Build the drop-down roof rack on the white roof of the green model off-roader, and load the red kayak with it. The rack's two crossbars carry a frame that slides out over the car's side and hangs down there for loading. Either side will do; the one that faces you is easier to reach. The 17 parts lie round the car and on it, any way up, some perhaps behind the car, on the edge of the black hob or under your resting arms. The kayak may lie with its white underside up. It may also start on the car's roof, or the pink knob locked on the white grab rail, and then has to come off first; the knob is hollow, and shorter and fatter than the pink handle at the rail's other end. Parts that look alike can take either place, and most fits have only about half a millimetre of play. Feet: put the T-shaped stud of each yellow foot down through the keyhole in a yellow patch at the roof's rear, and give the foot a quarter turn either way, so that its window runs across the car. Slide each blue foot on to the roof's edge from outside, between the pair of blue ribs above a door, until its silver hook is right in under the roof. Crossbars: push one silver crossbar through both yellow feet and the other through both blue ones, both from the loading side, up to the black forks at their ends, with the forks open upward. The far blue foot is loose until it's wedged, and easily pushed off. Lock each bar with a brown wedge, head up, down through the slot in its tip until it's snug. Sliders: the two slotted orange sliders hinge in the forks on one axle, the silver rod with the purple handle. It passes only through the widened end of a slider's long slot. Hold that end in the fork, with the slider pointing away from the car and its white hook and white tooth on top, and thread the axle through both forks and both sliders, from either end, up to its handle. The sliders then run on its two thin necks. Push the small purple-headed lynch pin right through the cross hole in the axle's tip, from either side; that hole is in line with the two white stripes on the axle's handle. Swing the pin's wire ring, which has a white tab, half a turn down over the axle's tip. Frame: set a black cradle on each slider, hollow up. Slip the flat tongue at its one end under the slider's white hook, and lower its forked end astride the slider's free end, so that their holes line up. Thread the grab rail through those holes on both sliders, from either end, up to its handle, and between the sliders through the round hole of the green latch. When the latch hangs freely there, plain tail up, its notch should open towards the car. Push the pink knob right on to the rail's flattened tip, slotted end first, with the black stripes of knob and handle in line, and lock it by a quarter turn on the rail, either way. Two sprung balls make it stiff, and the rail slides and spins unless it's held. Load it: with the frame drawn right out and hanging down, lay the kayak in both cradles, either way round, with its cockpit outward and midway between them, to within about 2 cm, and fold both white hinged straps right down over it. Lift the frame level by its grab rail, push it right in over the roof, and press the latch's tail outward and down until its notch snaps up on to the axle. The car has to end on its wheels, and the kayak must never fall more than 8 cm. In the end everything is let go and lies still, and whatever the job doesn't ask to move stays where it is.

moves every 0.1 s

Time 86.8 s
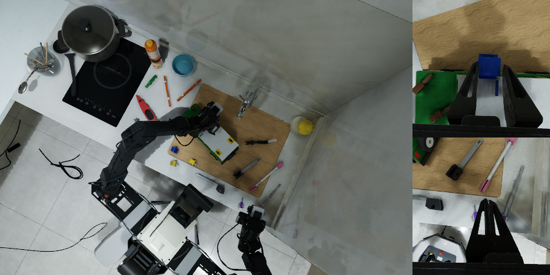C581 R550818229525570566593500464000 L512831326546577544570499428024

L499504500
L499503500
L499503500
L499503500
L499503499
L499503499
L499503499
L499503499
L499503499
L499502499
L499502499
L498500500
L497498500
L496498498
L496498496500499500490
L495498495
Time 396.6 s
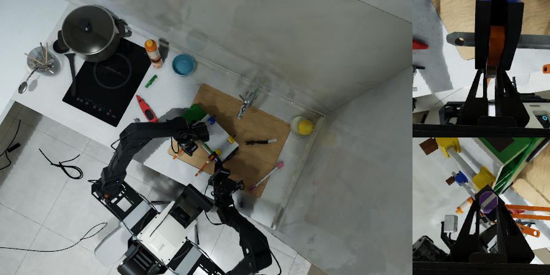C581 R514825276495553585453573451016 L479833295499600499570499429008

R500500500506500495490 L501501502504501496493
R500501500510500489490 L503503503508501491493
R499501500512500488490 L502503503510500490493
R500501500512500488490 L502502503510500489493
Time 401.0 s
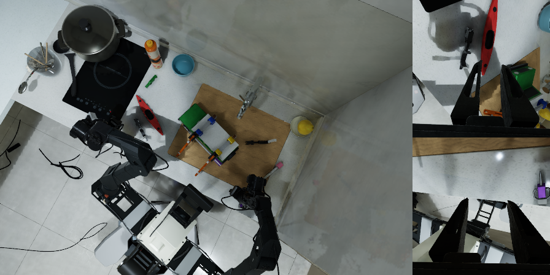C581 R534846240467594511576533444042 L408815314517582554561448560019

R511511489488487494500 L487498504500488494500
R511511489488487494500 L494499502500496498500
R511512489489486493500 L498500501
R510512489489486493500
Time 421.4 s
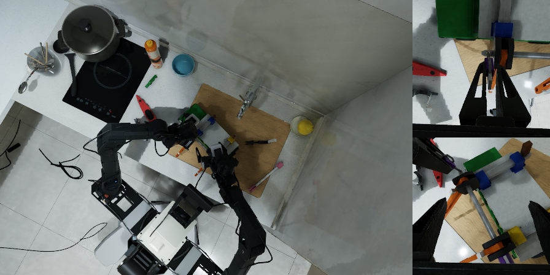C581 R503813291468554578595517528092 L482818305528592527571499429009

L499505499
L500504499
L500503500
L500503500
L500502500
L500502500
L500502499
L500502499
L500502499
L500502499
L500502499
L500502500
L501505500
L501507501
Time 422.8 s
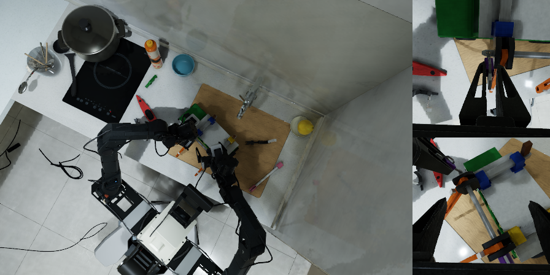C581 R503813291468554578595517528092 L482819305528592526570499429009

L502510502
L503512502
L503514503
L504517503500499501491
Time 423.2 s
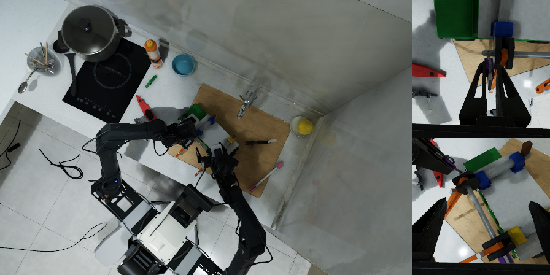C581 R503813291468554578595517528092 L482819305530592526570497429010

L504517503
L503516502500499503491
L501515500500499504491
L501515500500500504491
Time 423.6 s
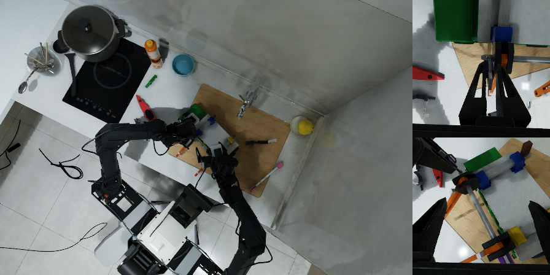C581 R503813291468554578595517528092 L483819306531591526571496429010

L501515500500500504491
L500515499500500504491
L500507499
L499500498
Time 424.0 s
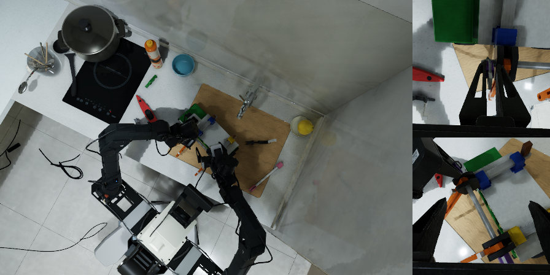C581 R503813291468554578595517528092 L483823306528592527571499430009

L499500498
L498500499
L498500498
L499500499
hold
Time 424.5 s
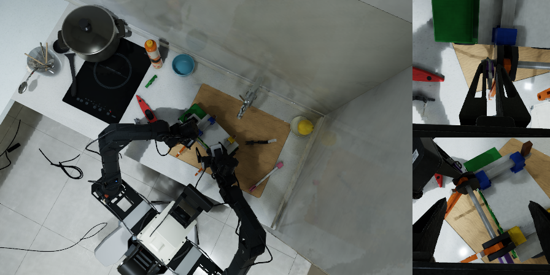C581 R503813291468554578595517528092 L483823306528592527571499430009

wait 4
R510500489498504499500
R519501477497508499500 L499499501
R522497475497508499500 L500499501501500500491
R524493475499508499500 L500499501501500500514
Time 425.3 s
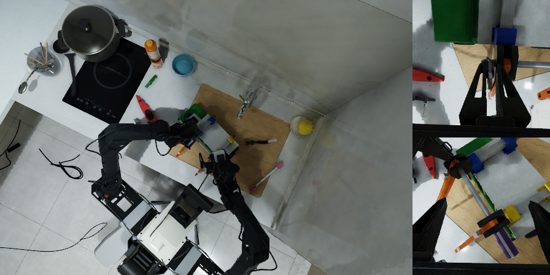C581 R508815283474558577597516520092 L483823306528592527571499429011

R526495472498509498500 L499499501501500500508
R527497468497509498500 L500499502
R518495479499506499500 L502499502
R519495480499506499500 L500493500
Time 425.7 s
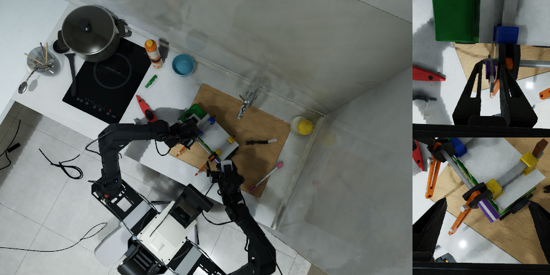C581 R516815274483561577598515510092 L483824306527592527571500429017

R523498474498508498500 L498487497
R526499468497509498500 L497483497
R518496479499507499500 L501484501501498496500
R519496480500507499500 L501480500503498497500
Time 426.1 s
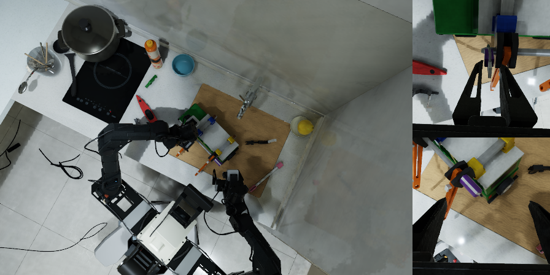C581 R522816265491565576599513501092 L481822304525593526570501428017

R522498474499508498500 L499475498505499498500
R526500468497509497500 L501472495505500498500
R518496479499506499500 L502479498503499497500
R518497479499506499500 L505487500506500498500
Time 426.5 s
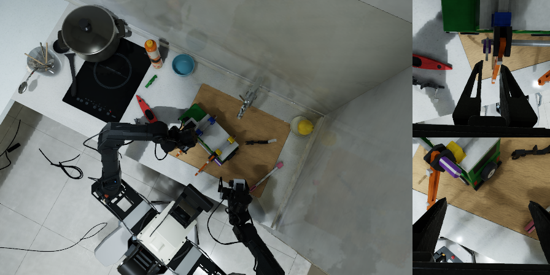C581 R530816255500567574599510491092 L480814302524592532569507428017

R522499473498508498500 L505491500510500500500
R526500467498510497500 L506493497510501501500
R518497478500507498500 L506495498506500500500
R517497479500506499500 L506496499506500499483
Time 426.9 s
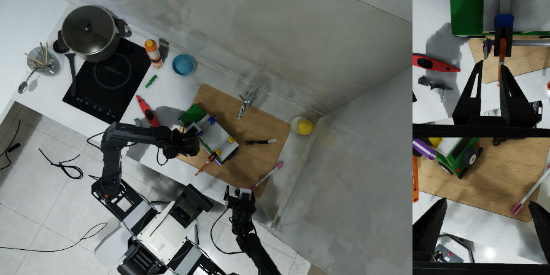C581 R537817246509569572598507481092 L480814301521588542567518428011

R521499474499508498500 L506496500509500500483
R525500470498509497500 L506497498509500501500
R517498478499506499500 L506498498505500500500
R515498481500506499500 L506497499505500500500
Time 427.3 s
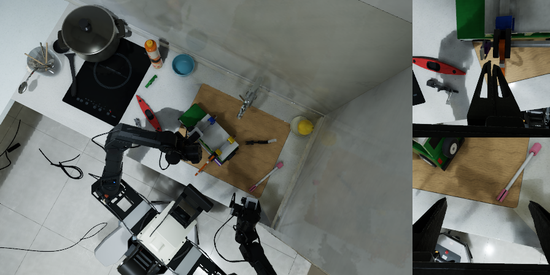C581 R543817238516570569596505473092 L481814300518585550565527429000

R514499482500506498500 L505495501506499499500
R514499483499505498500 L506497500505499499500
R511499486499504499500 L505497500505499499500
R510499489500504499500 L504496501504499498500
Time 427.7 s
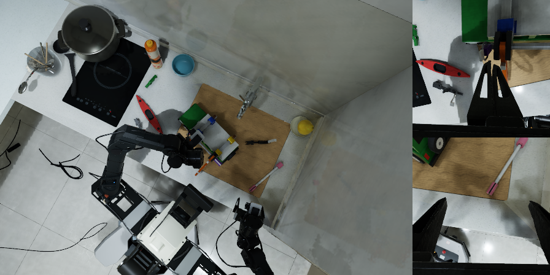C581 R547818232521571567595502468092 L482814300516581556564535431000

R508499491500503499500 L504496501503499498500
R507499492500503499500 L504496502503499498500
R507499492500503500500 L504496501502499498500
R505499494 L503496501501499497500
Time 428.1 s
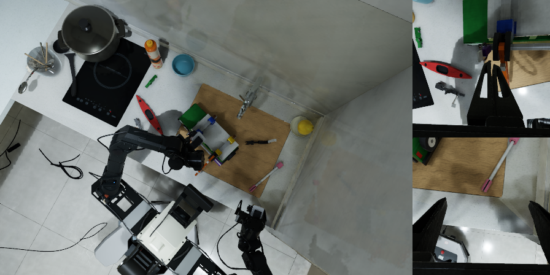C581 R549818229524571566594501465092 L482814299516579559562538432000

R503499497 L505496500507499499500
R501499498 L507496499513500501500
R501499498 L507499497508501502500
R501499499 L506500498
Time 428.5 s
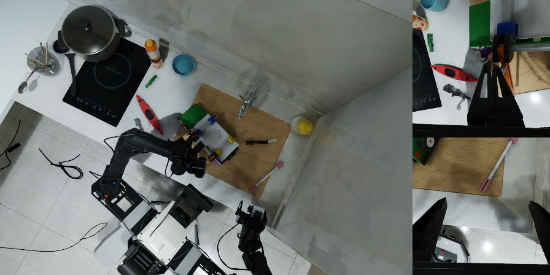C581 R550818229524571566593501464092 L483815298514573567559548435000

L504497501501499497500
L503495502501498496500
L502495502500498496500
L502495502500498496500
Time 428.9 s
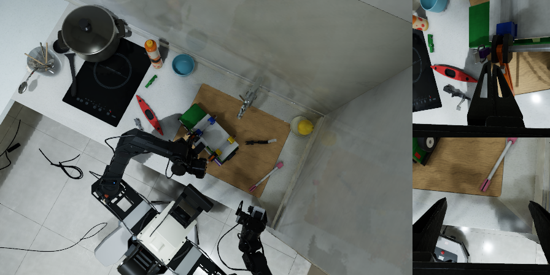C581 R550817229524571566593501464092 L483815298514573567559549436000

L501496502
L501497501
L501498501
hold
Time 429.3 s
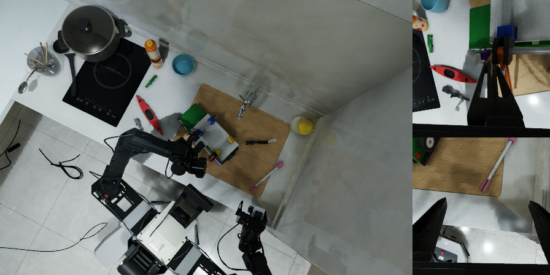C581 R550817229525571566593502464092 L484814299515572568561547436000

hold
hold
hold
L500505505503500498500
L500509510505499495500
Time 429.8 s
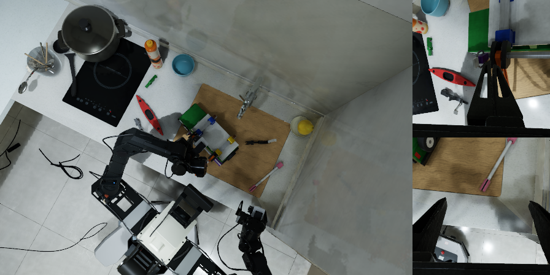C581 R550817228524571566593502464092 L485814299517571569562547437000

L497512512506498494500
L496511512506498494500
L493505509498500491500
L491500506490503488500
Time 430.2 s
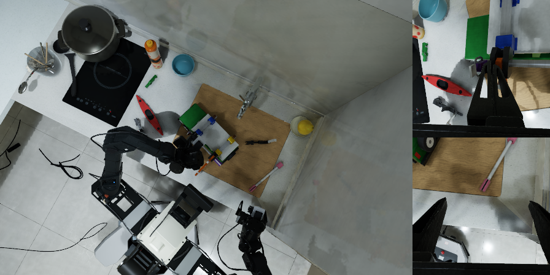C581 R550817228524571566593502464092 L485819302525568569565541436000

L489494508488504486500
L488492510489504486500
L488495510489504487500
L488496511489504487500
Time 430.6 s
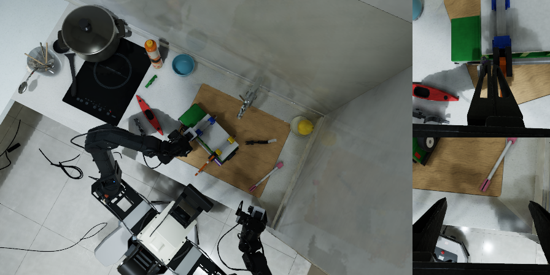C581 R550817228524571566593502464092 L483818304541572555565519426000

L489498511489504488500
L489499511490504488500
L490501511490504488500
L490503511490504489500
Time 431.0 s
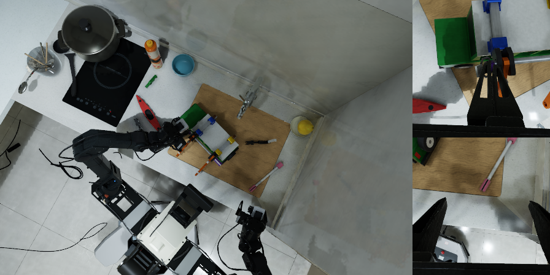C581 R550817228524571566593502464092 L481818307561571535558491419000

L490505511490503490500
L491507511489503490500
L493509509489503490500
L494512509489503490500
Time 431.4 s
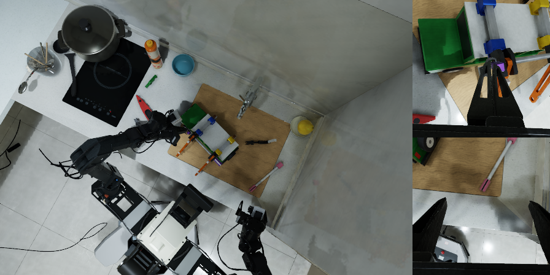C581 R550817228524571566593502464092 L480819309574564521549471418000

L496514507488504491500
L497516508488504492500
L499516506488504491500
L499518505487504491500
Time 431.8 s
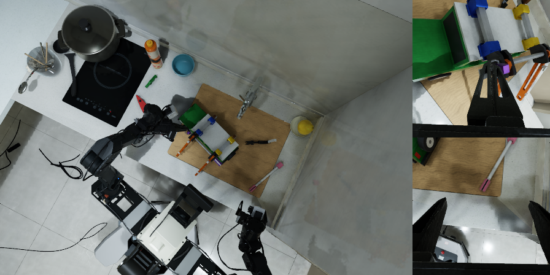C581 R550817228524571566593502464092 L480821311586551502533448421000

L500518503486505491500
L501519502486505491500
L502518501487505491500
L502518500487505491500
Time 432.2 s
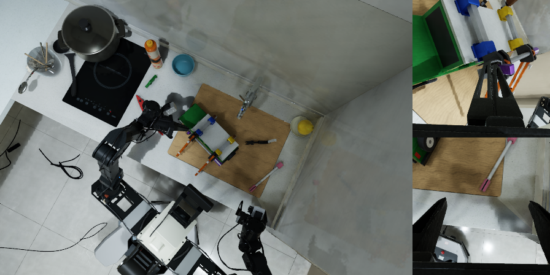C581 R550817228524571566593502464092 L481824311592537489518433428000

L503517499487505492500
L503516498488505493500
L502514498491503494500
L502513498491503495500
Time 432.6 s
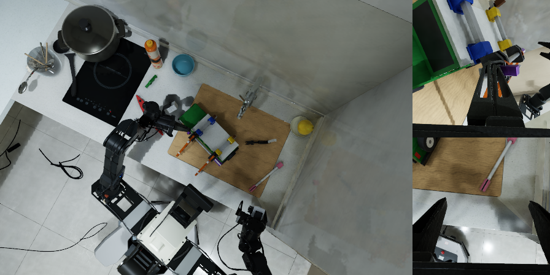C581 R550817228524571566593502464092 L483826310595521478503421438000

L503512496490505494500
L504511495491505494500
L501512497495502498500
L500510497497501500500
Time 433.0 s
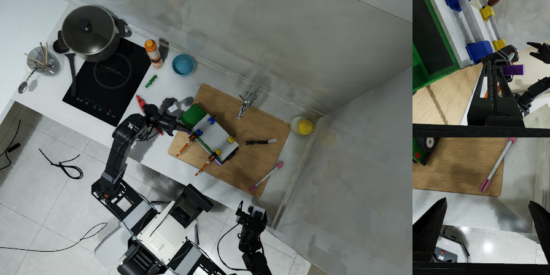C581 R550817228524571566593502464092 L484828310595514473496417444000

L499506497
L500503498
L500503498
L500502498
L499502499
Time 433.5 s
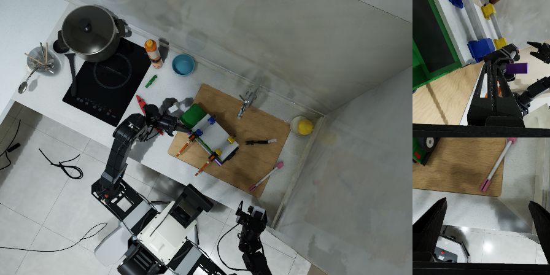C581 R550817228524571566593502464092 L484829309595514472496416445000

hold
hold
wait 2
L496499503503498503500
L493498506506497505500
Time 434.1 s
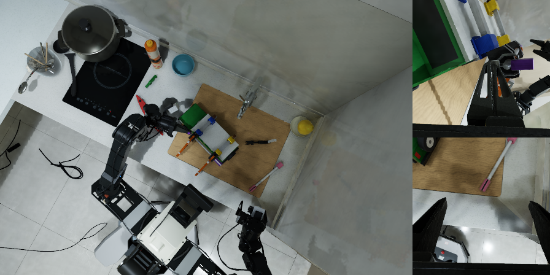C581 R550817228524571566593502464092 L483831309595517472499417444000

L491493506504497503500
L491490504503499500500
L491493503
L495496502
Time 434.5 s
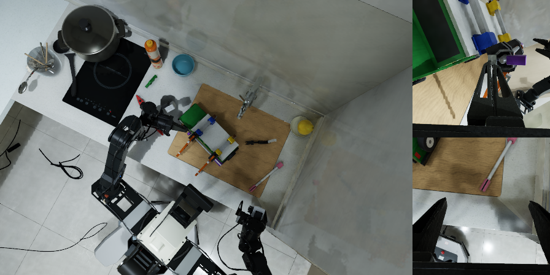C581 R550817228524571566593502464092 L480829310595520474501419442000

L496497503
L494498502
L492498503
L493499503
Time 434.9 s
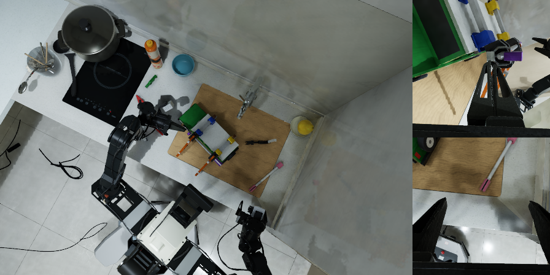C581 R550817228524571566593502464092 L478828311595519474500419441000

L497499503
hold
hold
hold
L490504502503499507523
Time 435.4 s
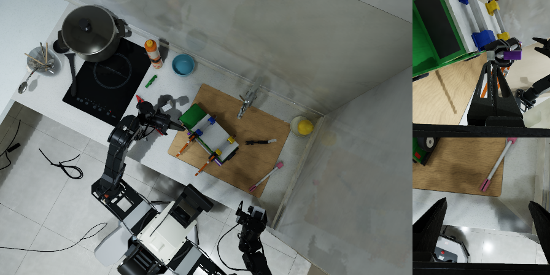C581 R550817228524571566593502464092 L477829311594521474502420441004

L480508502507499514523
L474503502509500517514
L471501501511500519500
L466503500512500521500
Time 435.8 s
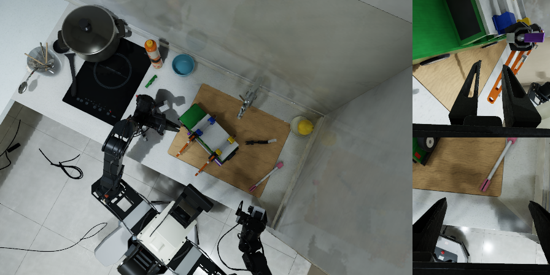C581 R550817228524571566593502464092 L470834313590538478515427434022

L463504499512501523500
L463504498512501524500
L465504499511501523500
L471502500509500519500
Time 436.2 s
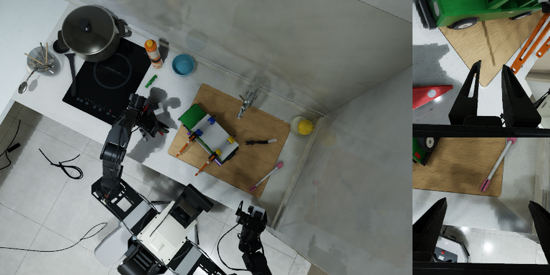C581 R550817228524571566593502464092 L457837313574566485533445423022

L475504502509500516500
L475505502509500515500
L475505501509500515500
L475505501510501515500
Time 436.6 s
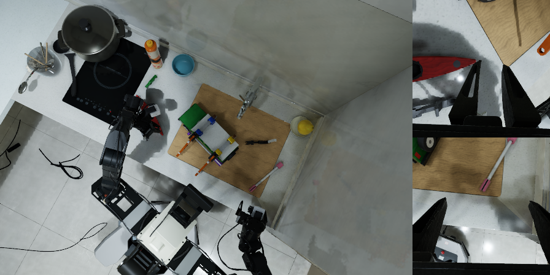C581 R550817228524571566593502464092 L446840314557582494543464417022

L475506501510501516500
L475506501509500516500
L476506501510501515500
L476506501510502515500
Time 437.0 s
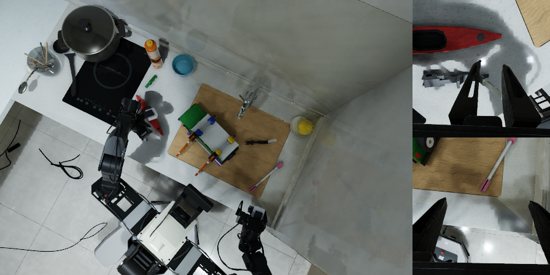C581 R550817228524571566593502464092 L436844314536593505549485414022

L477505501510502515500
L487502500506501508500
L490502499505501507500
L486503501506501509500
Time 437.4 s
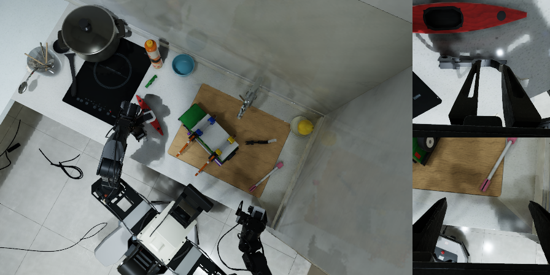C581 R550817228524571566593502464092 L428846315521597513550501413022

L487503500506502508500
L492501500504501505500
L494501500503501504500
L494501501503501505500
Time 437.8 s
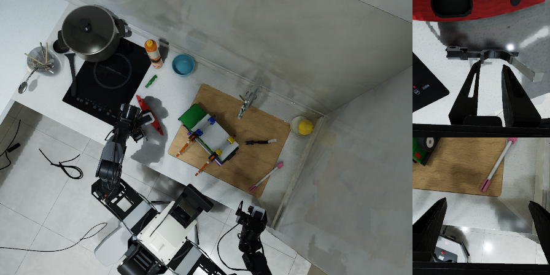C581 R550817228524571566593502464092 L424847315513598518549509413022

L494502500503501505500
L494501500503501504500
L494501500503501504500
L493501501503501505500
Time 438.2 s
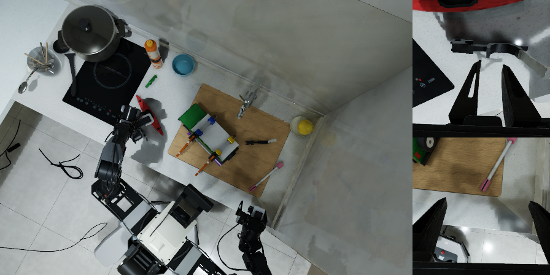C581 R550817228524571566593502464092 L422848315507598521548515414022

L496501500502501503500
hold
hold
hold
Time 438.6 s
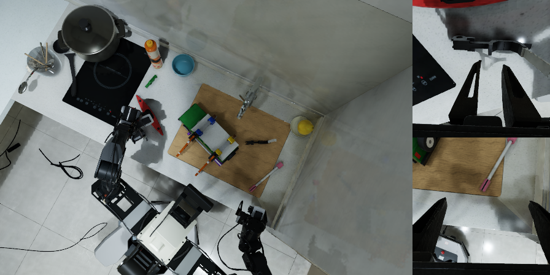C581 R550817228524571566593502464092 L421848315505597522547517414022

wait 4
L502508501
L502514502
L502517500499499499500
L500512499
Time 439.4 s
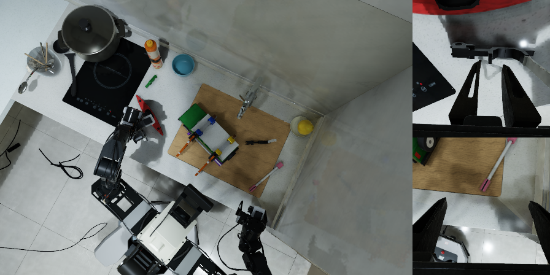C581 R550817228524571566593502464092 L422852316506597524547518413022

L500510499
L500510501
L500511500
L500510500
